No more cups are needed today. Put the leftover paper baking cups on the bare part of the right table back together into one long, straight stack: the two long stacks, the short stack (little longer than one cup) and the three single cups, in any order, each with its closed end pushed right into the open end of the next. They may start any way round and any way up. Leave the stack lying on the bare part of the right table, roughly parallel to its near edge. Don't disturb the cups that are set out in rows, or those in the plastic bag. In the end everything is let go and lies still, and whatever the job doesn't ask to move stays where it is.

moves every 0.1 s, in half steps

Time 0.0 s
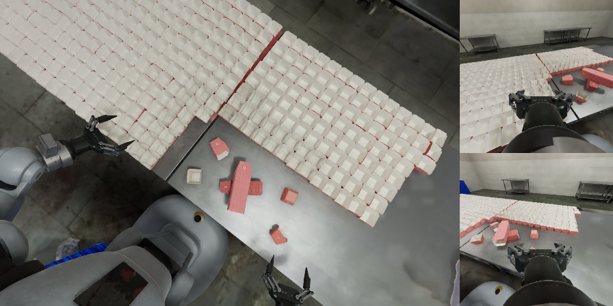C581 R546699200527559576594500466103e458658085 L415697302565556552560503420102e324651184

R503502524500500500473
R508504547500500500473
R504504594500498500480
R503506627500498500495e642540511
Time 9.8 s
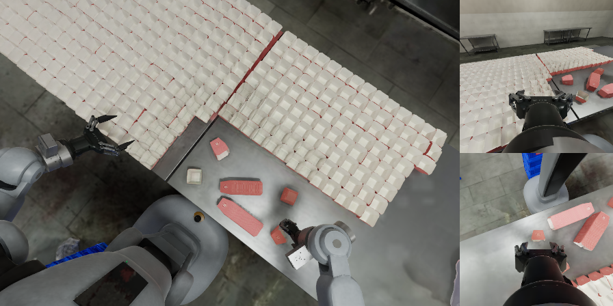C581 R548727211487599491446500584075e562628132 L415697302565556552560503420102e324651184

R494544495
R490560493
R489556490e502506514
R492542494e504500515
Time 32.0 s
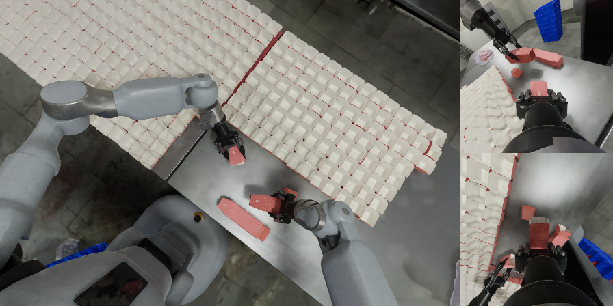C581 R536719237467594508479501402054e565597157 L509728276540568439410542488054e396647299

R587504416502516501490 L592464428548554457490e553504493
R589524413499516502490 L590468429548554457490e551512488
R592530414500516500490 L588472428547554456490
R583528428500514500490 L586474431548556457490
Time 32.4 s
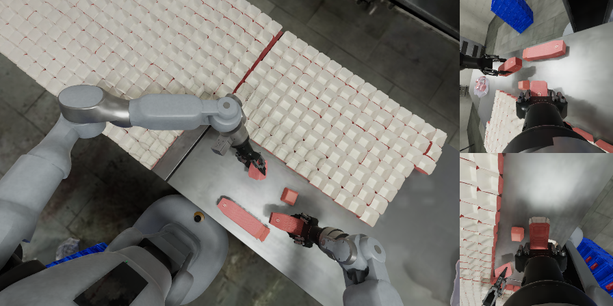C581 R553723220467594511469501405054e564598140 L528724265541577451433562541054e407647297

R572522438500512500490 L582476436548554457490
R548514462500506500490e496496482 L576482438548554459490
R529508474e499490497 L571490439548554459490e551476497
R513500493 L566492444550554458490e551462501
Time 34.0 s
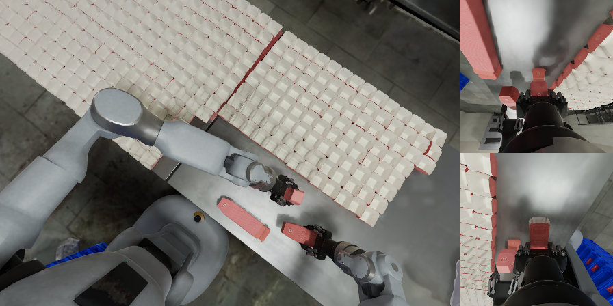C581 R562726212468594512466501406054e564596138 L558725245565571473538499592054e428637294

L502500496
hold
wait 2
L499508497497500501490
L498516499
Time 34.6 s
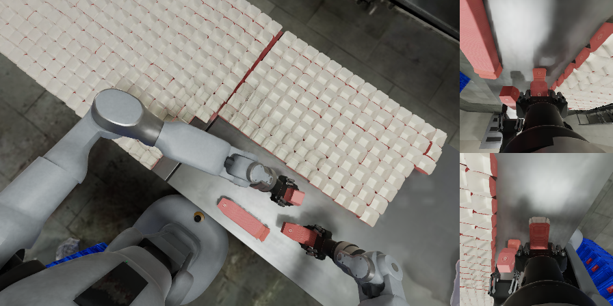C581 R562726212468594512466501406054e564596138 L559726244565571472539500592054e429638294

L499534502
L499544502
L497544501
L500538504e497530487
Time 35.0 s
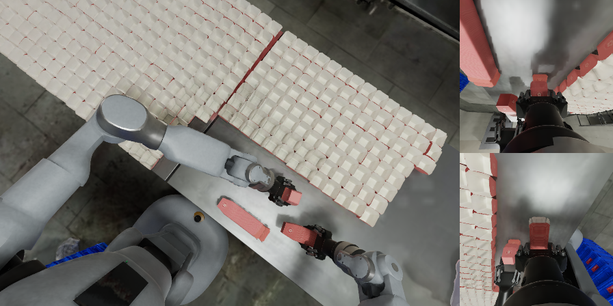C581 R562726212468594512466501406054e564596138 L558734244565571472539500592054e429642292

L501528503e495528488
L501522503
L504516502
L504514502
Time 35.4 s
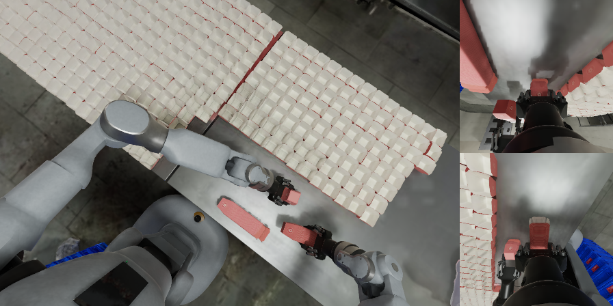C581 R562726212468594512466501406054e564596138 L559738244565571472539501592054e429646290

L500512500
L497510501
L495510502
L495510502e493512496
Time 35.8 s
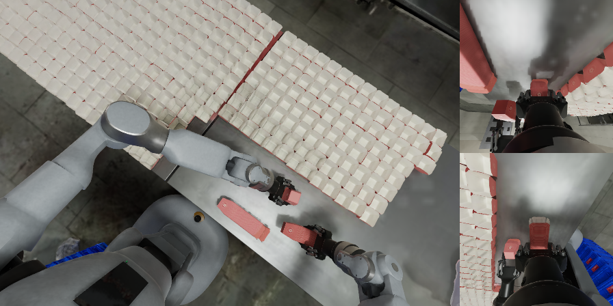C581 R562726212468594512466501406054e564596138 L559738244566570472539500592054e430646290

L495510502e493512496
L495510502
L492510503
L492510503
L494508504
L494508504
L494508504
L494508504
L494508504
L494508504
L494508504
L494510504
L494514504
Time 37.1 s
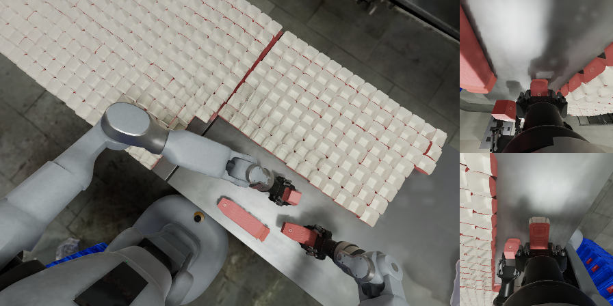C581 R562726212468594512466501406054e564596138 L560738244566570472539500592054e429647289

L494516504
L494518504
L494518504
L492516503
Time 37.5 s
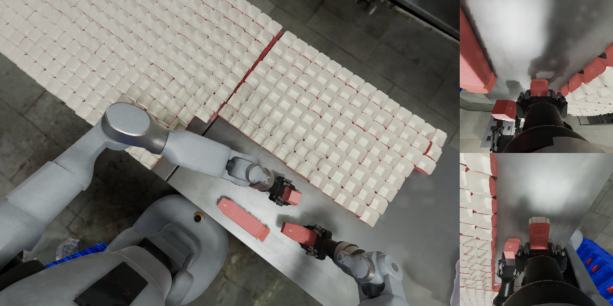C581 R562726212468594512466501406054e563596137 L560738244566570472539501592054e429647289

L492516503
L492516503
L492516503
L492516503
L492516503
L492516503
L492516503
L492516503
L492516503
L492516503
L492516503
R506502483500506500490 L492502503499500502490
R513504466500510500490 L491486504
R501512431498520499490 L439470523479476514490
R485516410498530499490 L397454540460452522490
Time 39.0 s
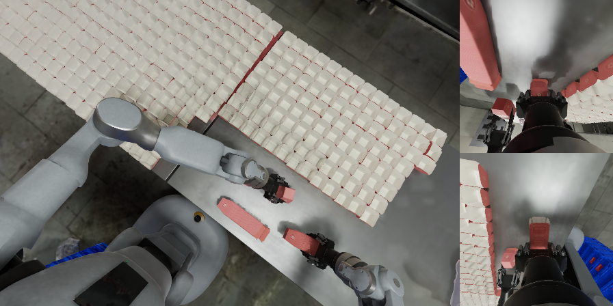C581 R564727203470594515456501410054e561597128 L550737249563573473526513596054e420648292

R446524430501528503490 L383444537451444522490
R420530468503524504490 L389438520449446521490
R428532495501514503490e496500491 L393444518448444523490
R452536498499508502490e511490523 L397452522448442523490
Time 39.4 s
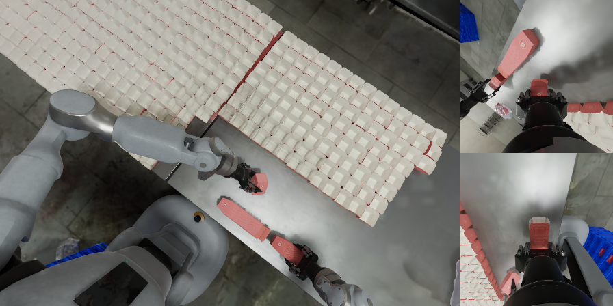C581 R552733197472594520443501418054e557601117 L524731255559575472478549584054e392651297

R481528497 L403460514449442521490
R492522494 L409466517451442522490
R499512497 L414472510452442525490
R501504498e504486518 L420476511452440525490
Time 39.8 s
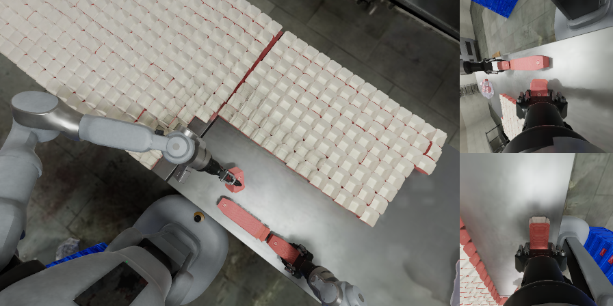C581 R550737197472594520442500418054e559600120 L503727258557576468437565542054e372650295

Re504482518 L429484502452442525490
R504500497 L435490501452442525490
L445494494452440525490
L448500492451440527490e446508470
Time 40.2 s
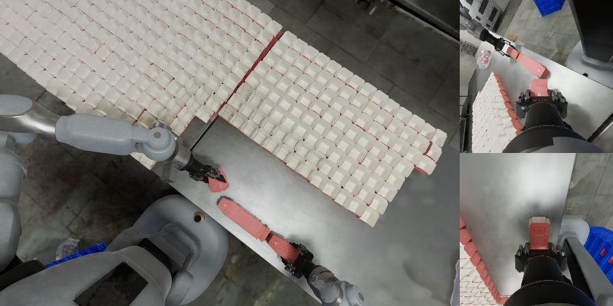C581 R550737197472594520442500418054e560598123 L488728256556575464417554485054e359649291

Re504484515 L458502481451442527490e455516469
Re505482521 L465504480451440527490
L480506474451440527490
L486510470451442527490
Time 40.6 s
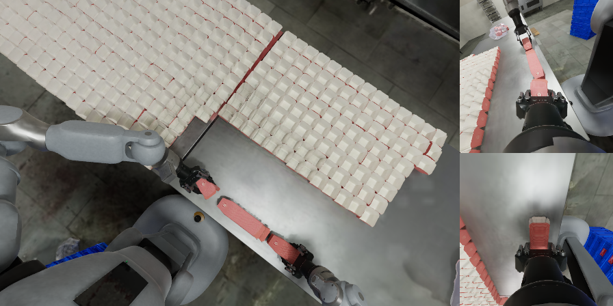C581 R550737196472594520442500418054e560596125 L480731249556573461428520434054e351652285

L497514470460452522490
Re504482520 L506518474469460518490
Re504480522 L511516488485478508490
L507516504497494501490
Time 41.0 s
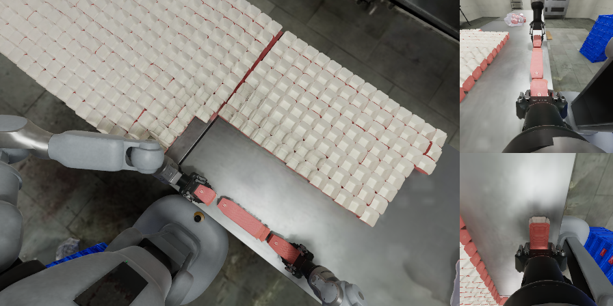C581 R550737197472594520442500418054e560594127 L480736244557571459443499418054e350656281

L510504512
L507498508
L508494506
L508494506
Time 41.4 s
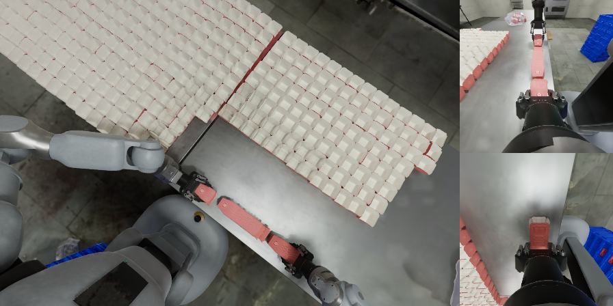C581 R550737196472594520442500418054e561594127 L480737245557571460443499418054e350657281

L508494506
L509492505
L506494505
L504496504
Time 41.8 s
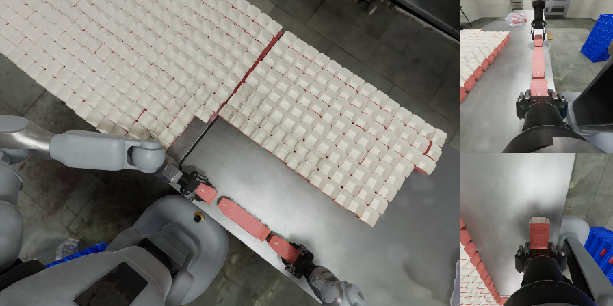C581 R550737196472594520442500418054e561594127 L480736245558571460443500418054e350657281

L504496502
hold
hold
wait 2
R494504504 L506504496
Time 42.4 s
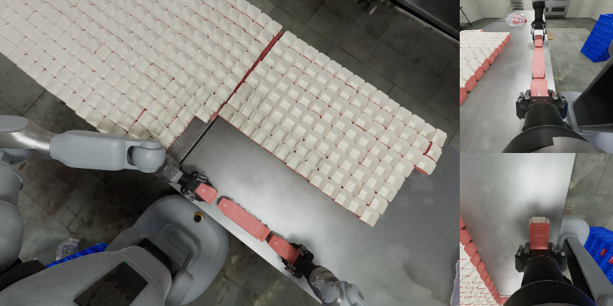C581 R550737197472594520442500418054e561594128 L481736245558571460443500418054e351657281

R489510508 L512506495501498503490
R473510518502498501490 L525510486
R461506525 L537512476503498504490
R455504527e509496536 L540510469
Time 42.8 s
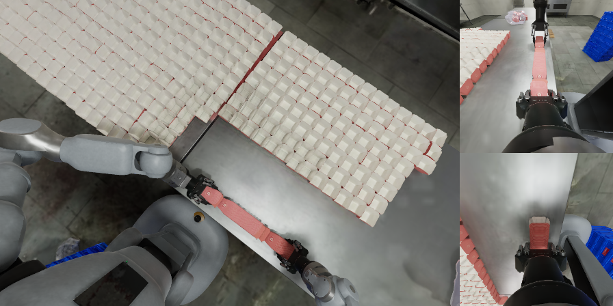C581 R545738201472594521442501418054e562594131 L487737241557573462444500417054e356662281

R458502526e508496538 L540506469
R470502516 L529506479
R474502512 L521504486
R481502511 L513504491
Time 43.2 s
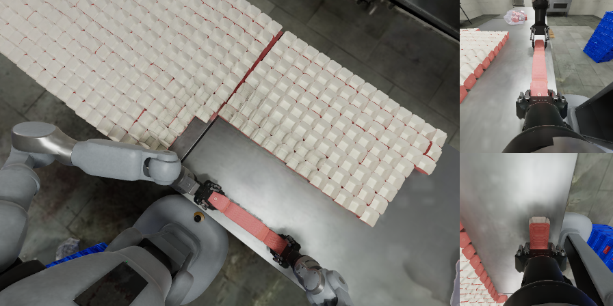C581 R540739204472594521443501418054e563594136 L493738237557573462445500417054e362666280

R481500511 L514502489e518498509
R487500507 L511502492e516494513
R488500505 L507500495
R489500504 L505500494
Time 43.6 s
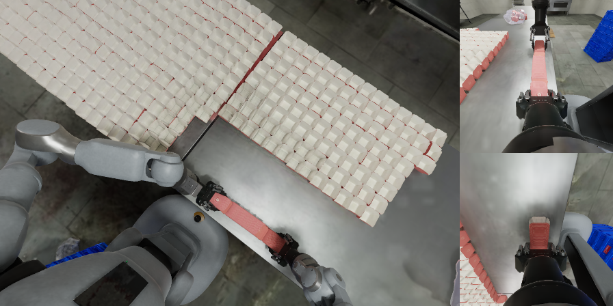C581 R539739205473594520443501418054e563594138 L494738237557573462445500417054e364666281

R489500504 L505500494
R489500504 L504500493
R489500504 L504500493
R489500504 L504500493
R489500504 L504500493
R489500504 L504500493
R489500504 L504500493
R489500504 L504500493
R489500504 L504500493
R489500504 L504500493
R489500504 L503500495
R489500504 L503500495
R489500504501500503522 L504500493498500499523
R489500504501500503522 L504500493498500499523
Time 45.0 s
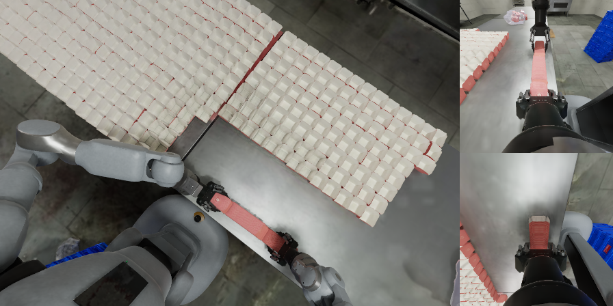C581 R538739206472594521443501418064e563594138 L495738236557573462445500417065e364666281

R494500499500500500518 L500500496500500500518
R499500497500500500505 L497502501500500500505
hold
L497502501
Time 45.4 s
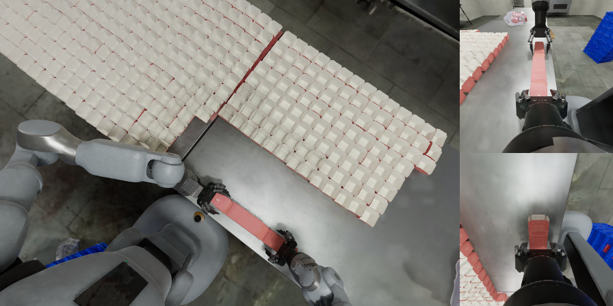C581 R537739206471594521443501418075e563594137 L495738236557573462445500417076e364666281

L497502501
R505486498 L491488504
R507470495 L485474508
R513438493 L477442520
R514416489 L470418525
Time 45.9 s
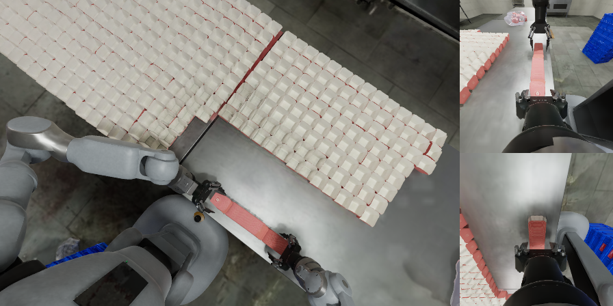C581 R539730203471594519443500418075e561591131 L490731238556573462445499417076e360661283

R518410496 L470412528
R517414497 L472418520
R512438499 L482442513e478454521
R508460502 L488460510e488462519
